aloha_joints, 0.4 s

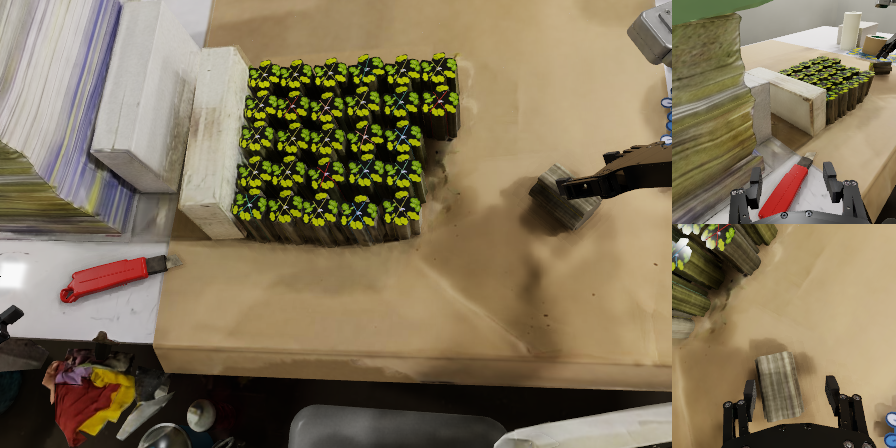R joints 23 71 -20 -95 51 61 49, 436 -307 65, 30 55 -78, 56 -76 -33, 65. L joints 60 35 -57 -114 -53 4 -67, 265 359 141, 72 -66 -20, -67 -74 3, 59. Camera 152 -195 708, 32 25 -91, 7 -97 -24
[1.042, 0.605, -0.990, -1.987, -0.920, 0.064, -1.164, 0.83, 0.407, 1.236, -0.346, -1.654, 0.896, 1.067, 0.857, 0.92]

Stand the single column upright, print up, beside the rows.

[0.995, 0.846, -0.797, -1.833, -0.859, -0.124, -1.177, 0.83, 1.045, 1.068, -0.908, -1.463, 0.539, 1.187, 1.195, 0.90]
